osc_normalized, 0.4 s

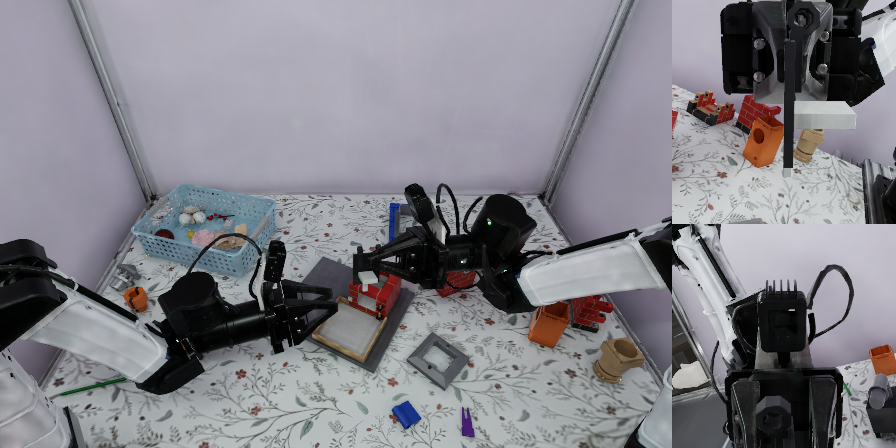R 234 -35 260, -19 98 7, 92 20 -33, 6. L 197 41 207, 25 -96 7, -92 -22 34, 39. Camera -184 17 678, 77 1 -64, 1 -100 -1

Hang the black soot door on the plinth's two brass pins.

[0.000, 0.000, 0.000, 0.000, 0.000, 0.000, 1.00, 0.029, -0.146, 0.005, 0.007, 0.000, -0.006, 0.11]
